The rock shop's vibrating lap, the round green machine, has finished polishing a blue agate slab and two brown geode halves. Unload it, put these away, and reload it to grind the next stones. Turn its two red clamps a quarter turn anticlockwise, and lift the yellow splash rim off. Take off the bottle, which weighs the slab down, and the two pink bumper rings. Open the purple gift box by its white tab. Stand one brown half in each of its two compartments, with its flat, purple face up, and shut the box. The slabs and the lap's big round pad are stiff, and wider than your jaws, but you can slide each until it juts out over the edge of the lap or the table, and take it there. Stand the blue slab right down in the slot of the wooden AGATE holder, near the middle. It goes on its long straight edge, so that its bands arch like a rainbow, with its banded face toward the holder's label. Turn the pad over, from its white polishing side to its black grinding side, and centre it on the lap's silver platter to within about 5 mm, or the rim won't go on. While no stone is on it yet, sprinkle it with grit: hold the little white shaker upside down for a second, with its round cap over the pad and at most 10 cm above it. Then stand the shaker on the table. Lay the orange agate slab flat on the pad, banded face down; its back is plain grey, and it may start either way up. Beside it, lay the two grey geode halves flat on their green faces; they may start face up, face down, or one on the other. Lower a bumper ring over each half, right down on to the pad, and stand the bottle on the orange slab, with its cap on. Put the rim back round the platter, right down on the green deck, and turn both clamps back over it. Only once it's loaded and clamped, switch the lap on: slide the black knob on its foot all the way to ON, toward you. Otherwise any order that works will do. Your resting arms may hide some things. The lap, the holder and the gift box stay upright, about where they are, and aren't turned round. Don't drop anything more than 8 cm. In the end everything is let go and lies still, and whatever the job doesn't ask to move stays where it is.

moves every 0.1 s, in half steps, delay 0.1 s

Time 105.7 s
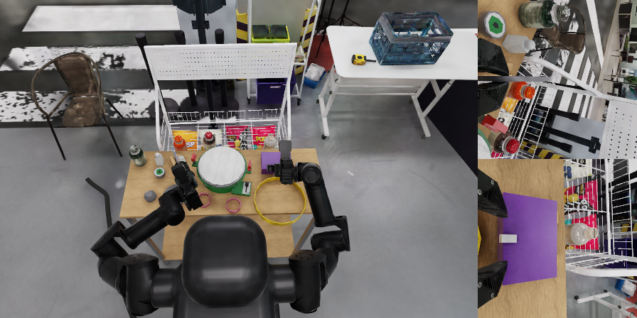C557 R551797431500579562600500501058e586768331 L436782427461535585589489545007e393769319

L487518521497494512494
L491520514500496506494
L498522508
L500518504498500504494
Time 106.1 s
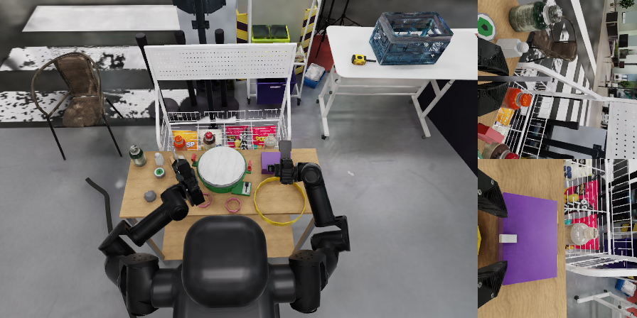C557 R551797431500579562600500501058e586768331 L434785431456533583588497548007e398772320

L500518504e521522489
L500516504e525526487
L498520502498498502494
L498516504
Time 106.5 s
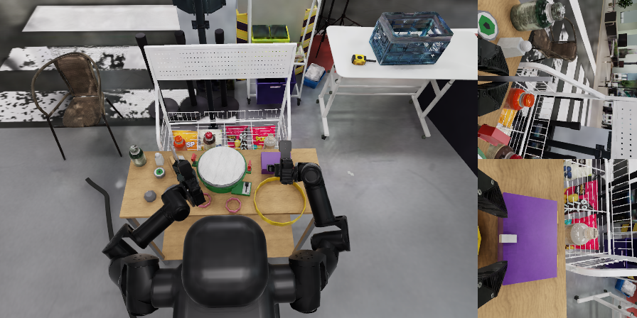C557 R551797431500579562600500501058e586768331 L433788432455533583588499548007e401775319

L500510502
hold
Le506508494
Le506508494
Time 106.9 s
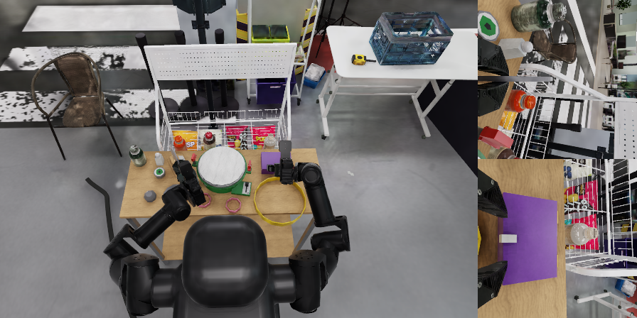C557 R551797431500579562600500501058e586768331 L433789432454533583588500548007e402775319

L504502498
hold
hold
hold
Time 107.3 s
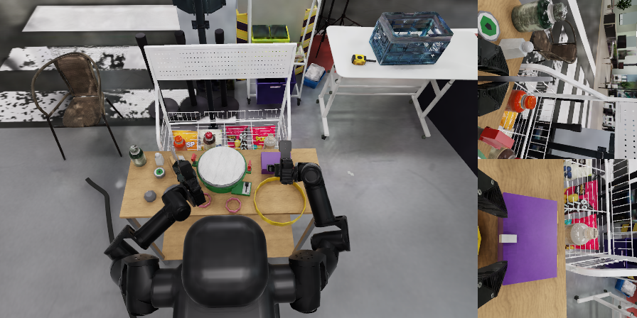C557 R551797431500579562600500501058e586768331 L433789432454533583588500548007e402776318

hold
hold
hold
L502506500500498500494
L504512500
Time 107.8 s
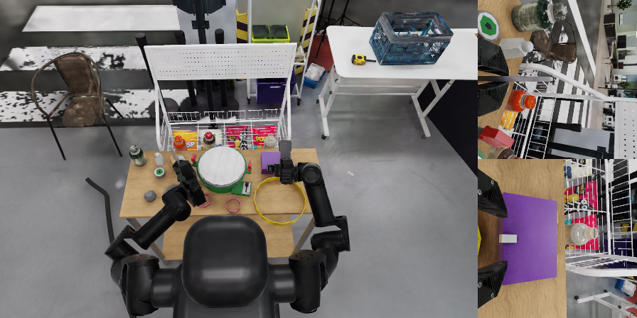C557 R551797431500579562600500501058e586768331 L434789432454533583588500548007e403776318

L504518498500496500494
L500514498e525520489
L500514500e525522485
L496518500
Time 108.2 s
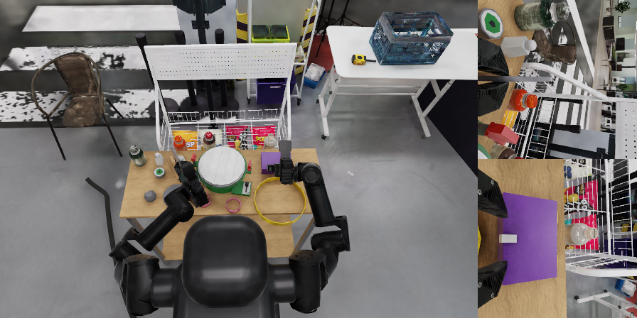C557 R551797431500579562600500501058e586768331 L435791432453532582587500550007e406779317

L498518500
L498512500
L500512500e521516487
L500516500e525520483
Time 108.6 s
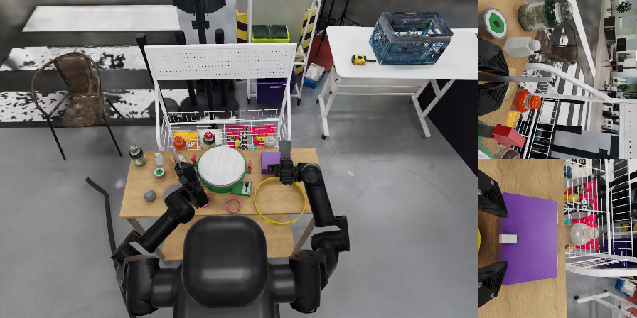C557 R551797431500579562600500501058e586768331 L434793432453532582587500550007e408780316

L498522496
L496518498
L498524498
L500500500500500500494
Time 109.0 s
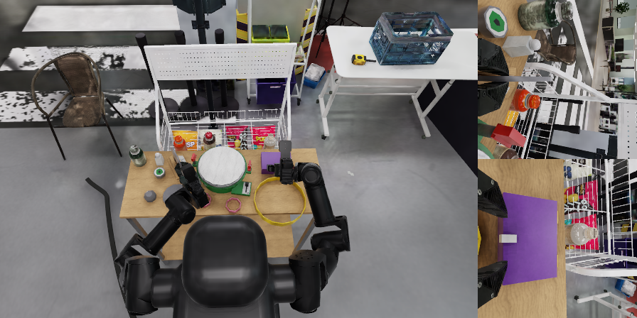C557 R551797431500579562600500501058e586768331 L434794433453531583587499550007e410783314

L500500500
hold
hold
hold
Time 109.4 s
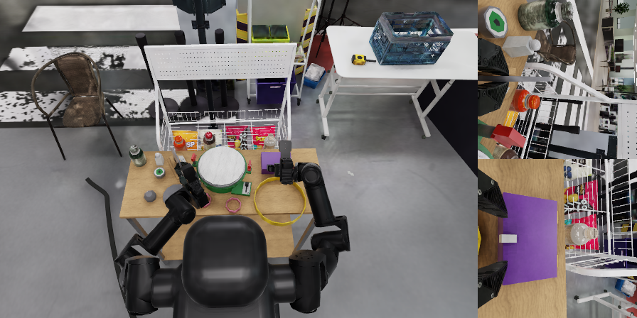C557 R551797431500579562600500501058e586768331 L434794433453531583587499550007e410783314

L498484500
L498466498494500502494
L498468498
L498480502e510506499
Le510508493
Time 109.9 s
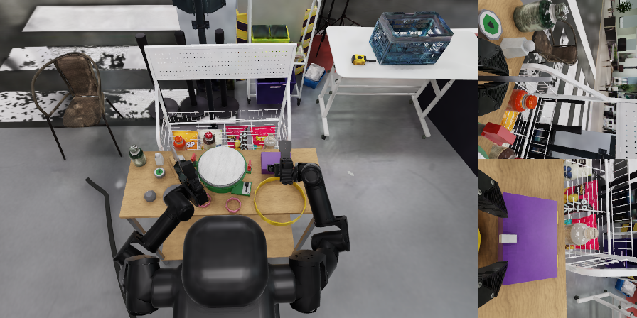C557 R551797431500579562600500501058e586768331 L434790432453533582587501550007e410782316

hold
hold
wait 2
L496504500502502500494
L494510498502506500494
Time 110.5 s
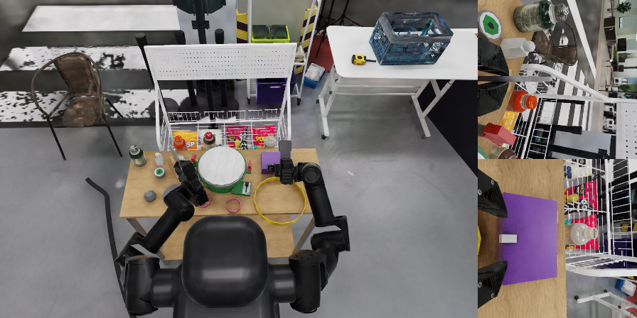C557 R551797431500579562600500501058e586768331 L434790432453533582587500550007e411782314

L492516496500508500494
L496508498e501510480
L498508500e515514485
L502514500
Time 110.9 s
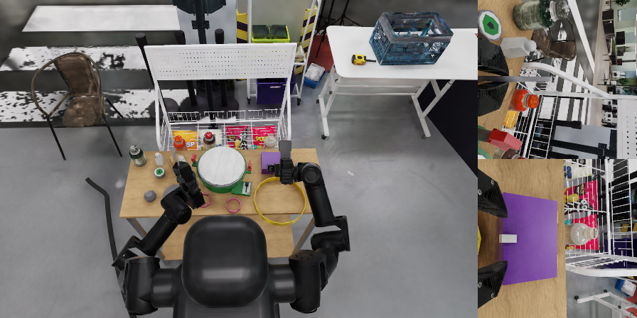C557 R551797431500579562600500501058e586768331 L433792432456532584589500546007e409783311

L498518500
L498512500
L500512498
L500516500e513510487
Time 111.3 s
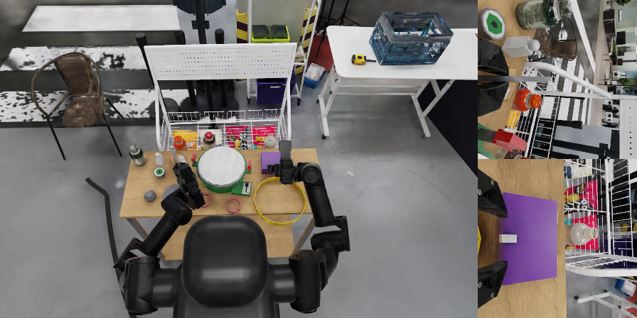C557 R551797431500579562600500501058e586768331 L433794432456532584589500546007e410784310

L500520500e517512485
L498516498
L498512500
L498516500
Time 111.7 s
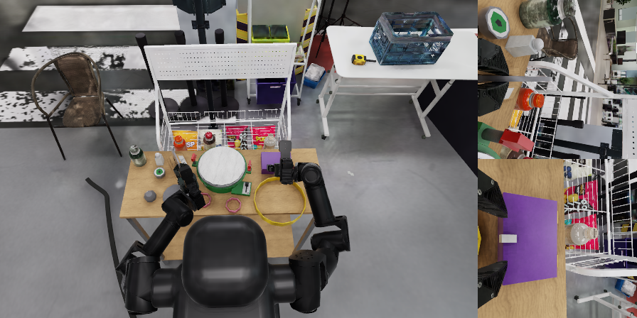C557 R551797431500579562600500501058e586768331 L433796432456532584589500546007e412786308

L498520500
L500514498
L500508498
L500504500e508506492
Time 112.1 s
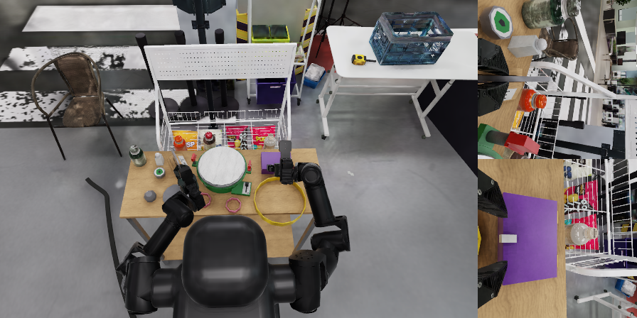C557 R551797431500579562600500501058e586768331 L433798432456532584589500546007e413786308

L500504500
L500504498
L500504498
L500504498
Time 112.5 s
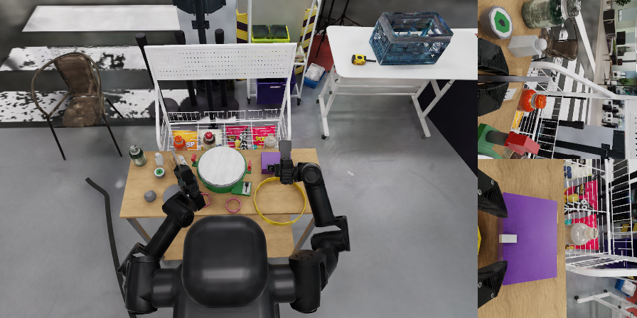C557 R551797431500579562600500501058e586768331 L433798432456532584589500546007e414787307

L500504500
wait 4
L500500500
hold
hold
hold
L500500500500500500524
L500500500500500500524
L513486475502500500519
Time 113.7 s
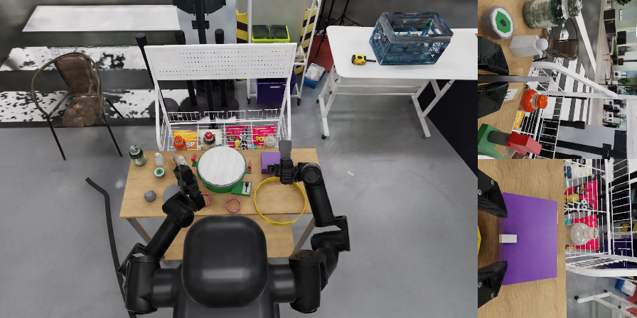C557 R551797431500579562600500501058e586768331 L433798432456532584589500546016e414787307

L527476449502500500508
L524480463
L534460466496510500500e509508486
L551438453488518499500e514506493
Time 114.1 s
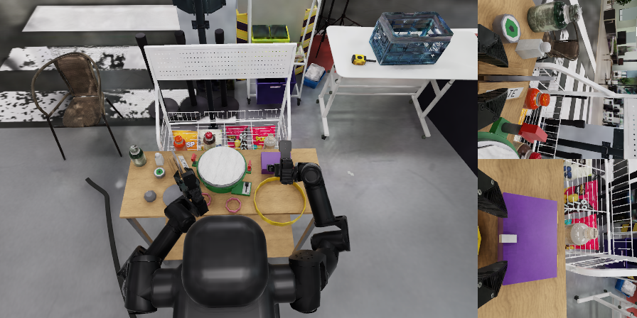C557 R551797431500579562600500501058e586768331 L438796424457534584589501545029e414788305

L565436480488522495500
L561452514488524497500
L547464523490518499500
L544476531490516499500e531490550
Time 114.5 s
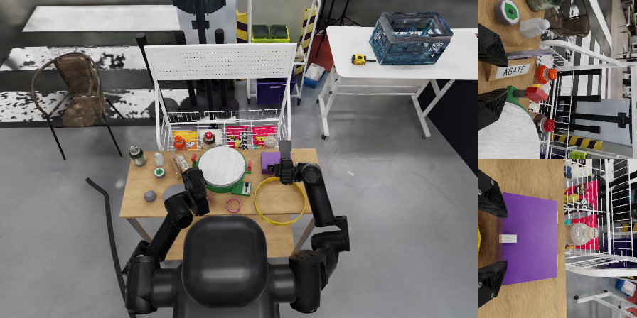C557 R551797431500579562600500501058e586768331 L451788421472544585595504529030e418787309

L554488539488518497500
L554488545488518497500
L554490545488518499500
L554492545488520499500
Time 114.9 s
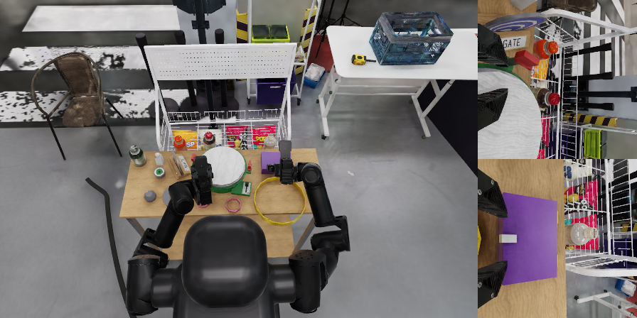C557 R551797431500579562600500501058e586768331 L462786428484553584599505515030e424784320

L556494545488520499500
L530494532492510500500
L534494530492510500500e491460548
L548496539488516499500e491446560
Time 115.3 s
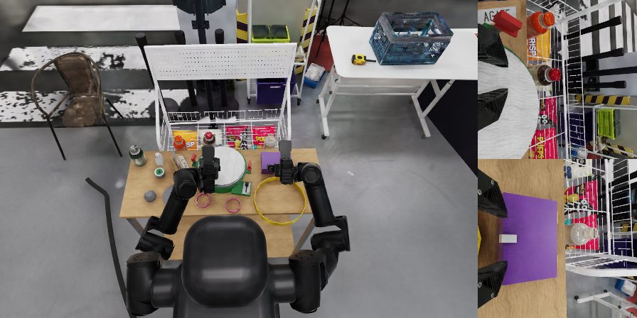C557 R551797431500579562600500501058e586768331 L473786435495560580600505502030e429777331

L547492551488518501500
L530494532494512502500
L528494532492512500500
L542498542488518499500e501430554
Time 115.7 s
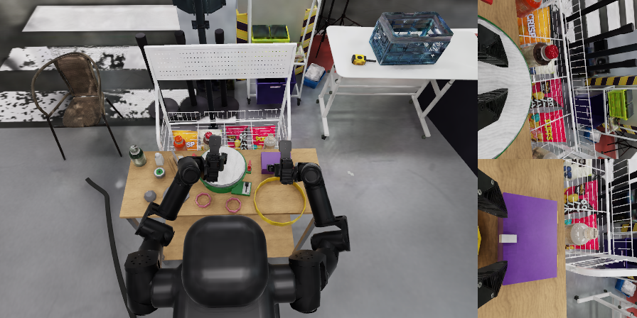C557 R551797431500579562600500501058e586768331 L482787442505566575599504490030e429767341

L543490551488516499500e503416560
L518494537494508502500
L512496533494508502500
L516498533494510502500
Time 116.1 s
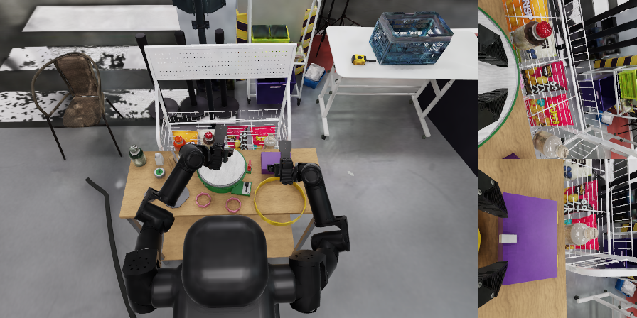C557 R551797431500579562600500501058e586768331 L489787450513572568598502479030e430755350

L510490535496506502500
L507496526496506500500e501446522
L507496522496506500500e495450520
L495494524
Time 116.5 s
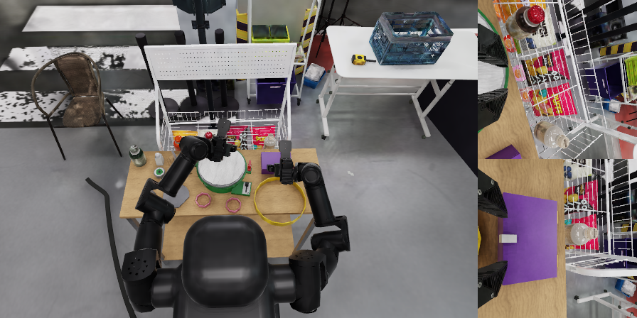C557 R551797431500579562600500501058e586768331 L493787455518575564596500472030e432746354

L501492518500502502500
L507494516498504500500
L505492518
L503494518498502502500
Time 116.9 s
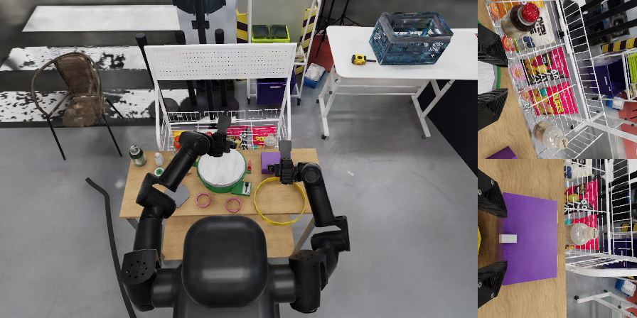C557 R551797431500579562600500501058e586768331 L494787458520576562595500470030e434740357

L501494512e500470508
L496492508e490480503
L490496507
L496494506
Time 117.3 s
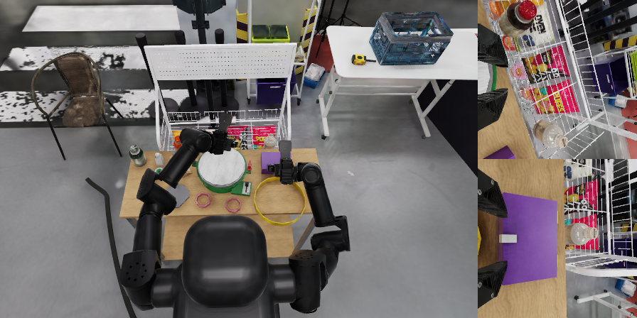C557 R551797431500579562600500501058e586768331 L495787459520577560595500469030e435736358

L498492506
L498492504
L500496502
L500496502
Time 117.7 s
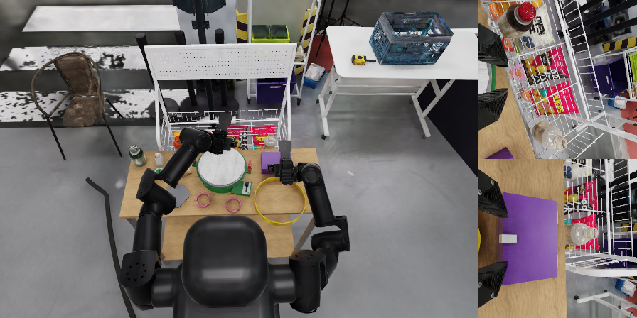C557 R551797431500579562600500501058e586768331 L494786459520577561595500469030e435735358

hold
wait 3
L500500500502502500540
L500500500500502500540
L500502500500500500532
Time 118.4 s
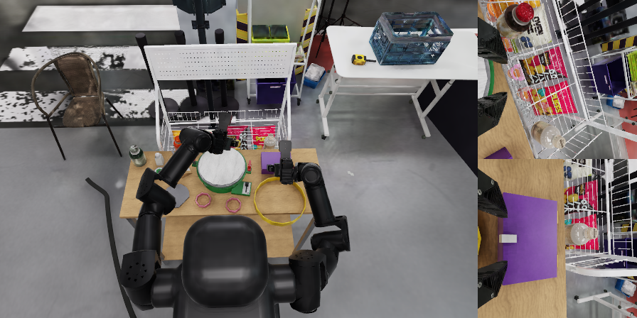C557 R551797431500579562600500501058e586768331 L494786460520576561595500469048e435735358

L500502500500500500514
L502500498500500500505
hold
hold
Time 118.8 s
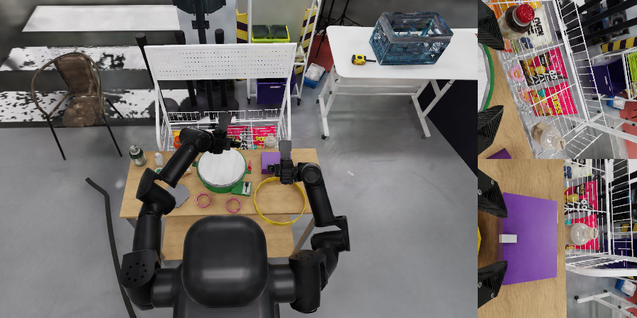C557 R551797431500579562600500501058e586768331 L494786460519576562595500469071e435735358

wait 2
L498520502500498500500
L494540504500496500500
L492548502
L492542502
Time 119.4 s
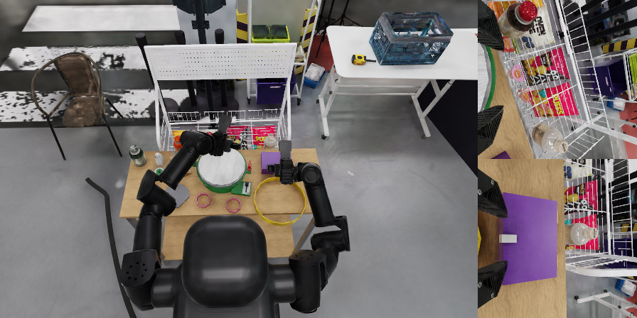C557 R551797431500579562600500501058e586768331 L494790460519576562595500470071e435738357

L492534502
L492534502
L494520502
L492508502
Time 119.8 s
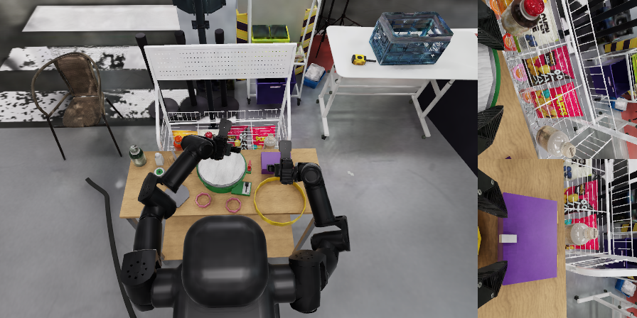C557 R551797431500579562600500501058e586768331 L494797460519576562596500470071e434741356

L490504493
L489506485
L489508477e464512494
L490512471e462512492
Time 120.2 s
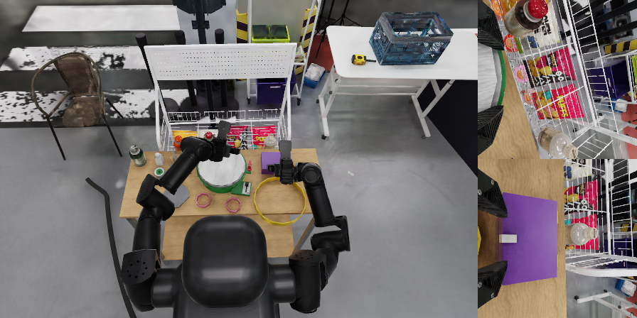C557 R551797431500579562600500501058e586768331 L493797458519576562596500471071e432743356

L484514467
L484514461
L484516459
L486516457
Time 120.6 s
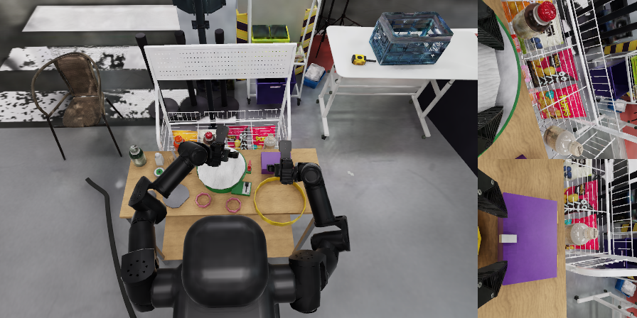C557 R551797431500579562600500501058e586768331 L491797452519575563596500471072e425746353

L486516457
L484514457
L490514471
L493516486
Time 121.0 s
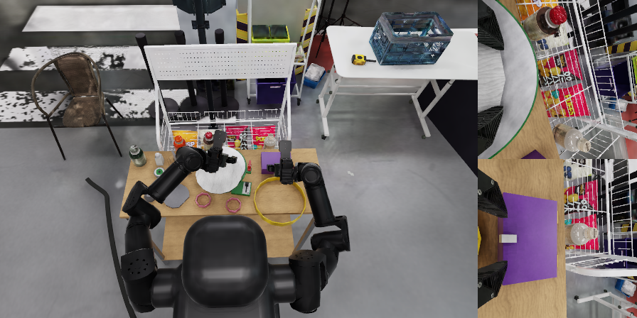C557 R551797431500579562600500501058e586768331 L489796446519575563596500471072e420750351

L494516492
L494516494
L498510502
L499504510
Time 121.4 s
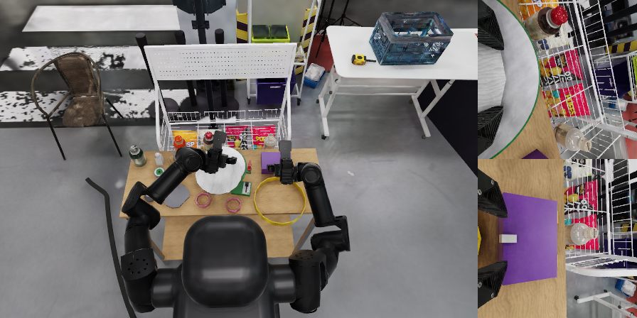C557 R551797431500579562600500501058e586768331 L489796445519575563596500471072e419750351

L498474508
L496444504
L498450508
L498482506
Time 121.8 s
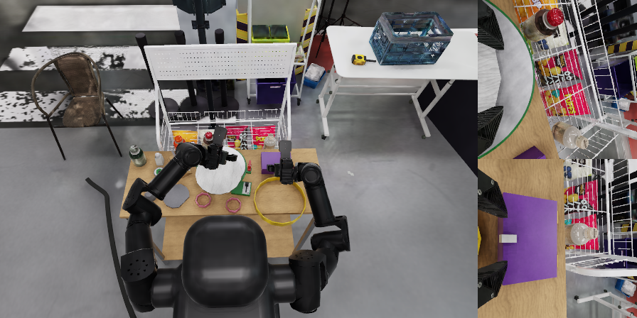C557 R551797431500579562600500501058e586768331 L489791446519577562596500471072e421747352

L496502502
L496502502
L496500502
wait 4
L495480488509504511460
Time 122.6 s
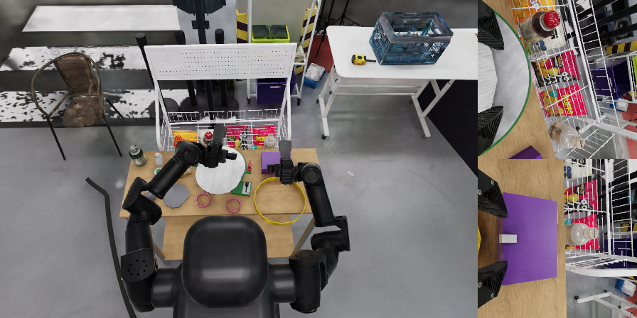C557 R551797431500579562600500501058e586768331 L489789446519576562596500471072e420746353

L493460476519510521460
L498454464523516523461
L494458462523516525479
L490466457523516525491
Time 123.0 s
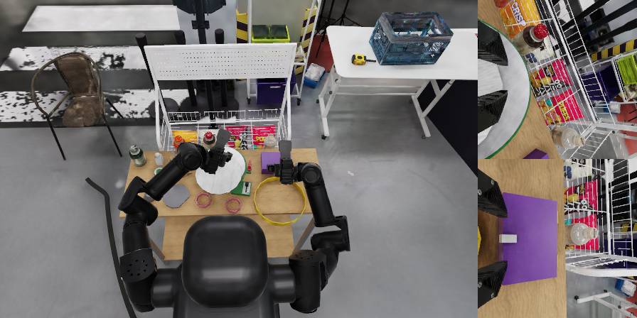C557 R551797431500579562600500501058e586768331 L487782441512570570592518466031e417746352

L493472452523516525500
L491480447523516525500
L493486444523516525500
L489492441522516527500
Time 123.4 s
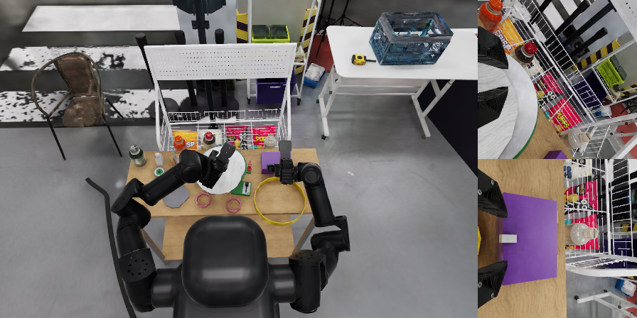C557 R551797431500579562600500501058e586768331 L484776432507559580583541462026e411747349

L489496439522516527500
L488498437523516525500
L490502433521516525500
L490502433521516525500
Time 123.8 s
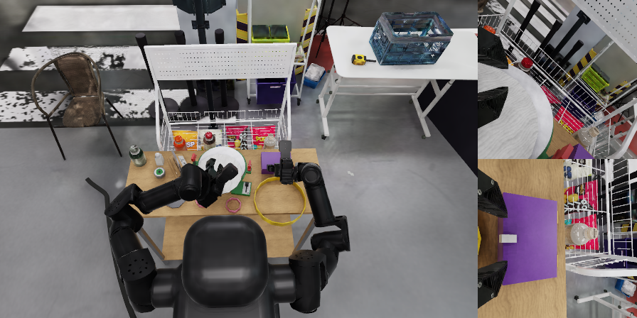C557 R551797431500579562600500501058e586768331 L481775420505546588568563463026e405748345

L490502433523516525500e469492486
L488506435522516527500e471488488
L489504439522516527500
L489510443521516525500
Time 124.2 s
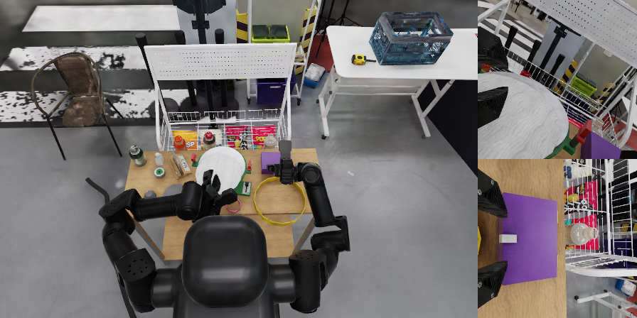C557 R551797431500579562600500501058e586768331 L478775408507532595550581469026e400749341

L491520441521516525500
L493528446520514527500e493564452
L495534450519514525500e486528467
L492544457519516525500
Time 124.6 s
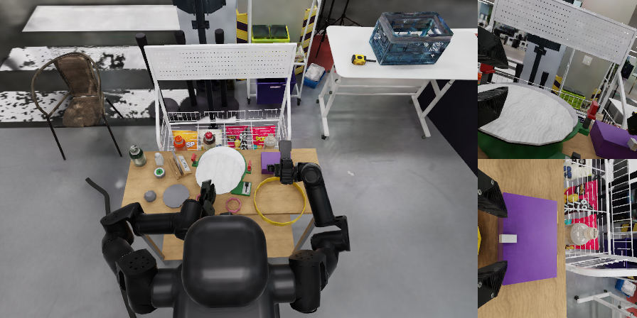C557 R551797431500579562600500501058e586768331 L475778398512517598530593480026e397758335

L494554462518516527500
L496558470520514527500e490498491
L495560478519514525500e496506492
L495546484507508516500
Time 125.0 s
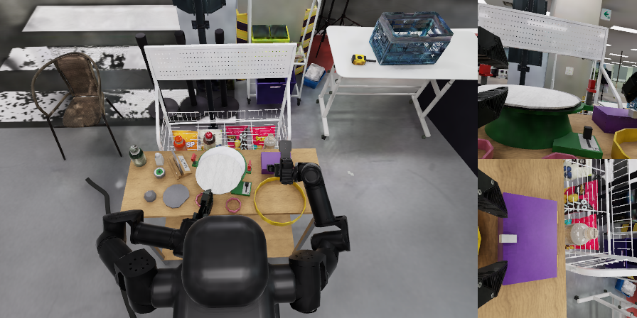C557 R551797431500579562600500501058e586768331 L474788391521504598510599494026e395757333

L500530508505504510500
L507518526510504509500
L505520526508504508500
L505510522504502504500e502502500
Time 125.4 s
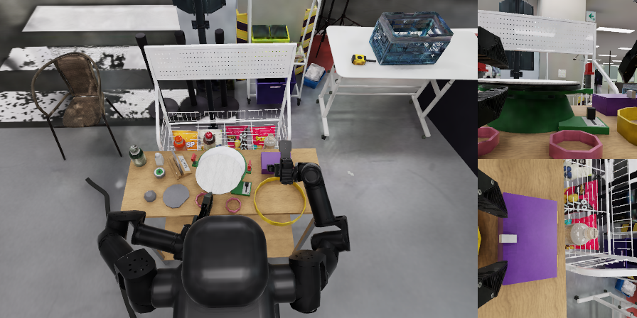C557 R551797431500579562600500501058e586768331 L475794393525500597502600500026e395756334

L505504520e498506494
L501504514
L501502514
L505498514
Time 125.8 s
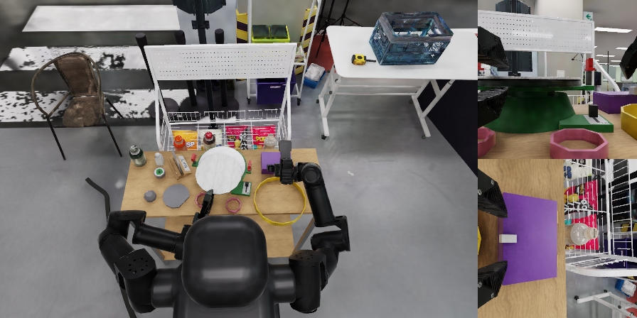C557 R551797431500579562600500501058e586768331 L475795397525500597500600500026e396756335

L505498514
L505498514
L504498508
L502498502
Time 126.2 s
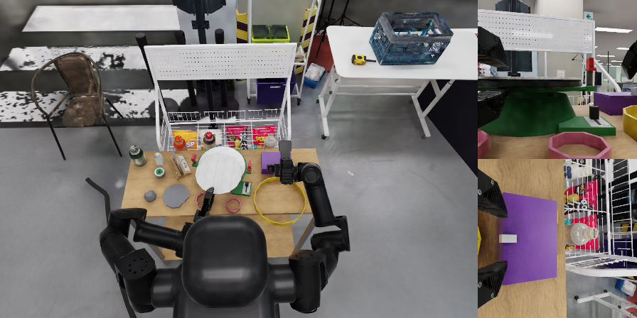C557 R551797431500579562600500501058e586768331 L476795399525500597500600500026e397755336

hold
hold
L502500500500500500474
L502500500500500500474
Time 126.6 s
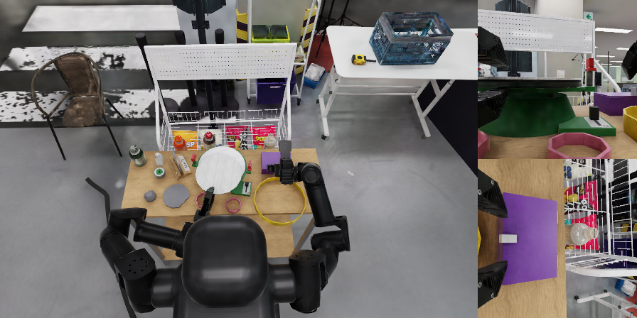C557 R551797431500579562600500501058e586768331 L476795400525499597500600501021e397755336

L500500500500500500483
L500500502500500500495
L500500500500500500495
L498500500500500500495
L500474502
L502446504
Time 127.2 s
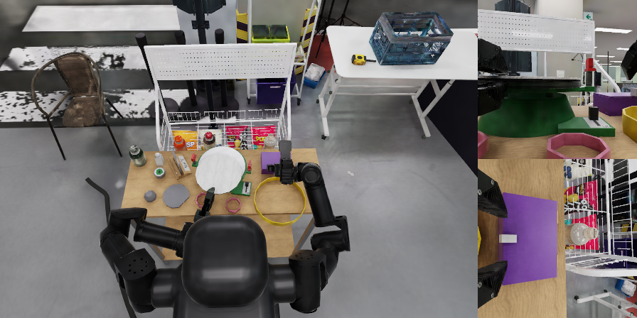C557 R551797431500579562600500501058e586768331 L476794400525500597500600500006e397755336

L509414523
L514402537
L515396547
L517404547
